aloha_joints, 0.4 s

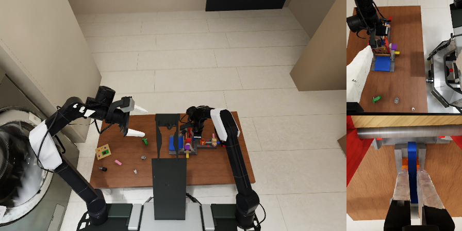R joints 28 122 -105 47 -15 -62, 395 -149 398, 0 2 -100, 100 -5 0, 10. L joints -58 71 -104 58 -14 40, 237 106 814, 1 -89 -46, -100 0 0, 101. Camera -175 -26 1455, 57 1 -82, 0 -100 -2
[-1.018, 1.247, -1.813, 1.016, -0.242, 0.695, 1.00, 0.491, 2.132, -1.831, 0.814, -0.255, -1.078, 0.10]

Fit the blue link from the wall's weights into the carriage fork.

[-1.018, 1.247, -1.813, 1.016, -0.242, 0.695, 1.00, 0.493, 2.146, -1.835, 0.808, -0.258, -1.078, 0.00]
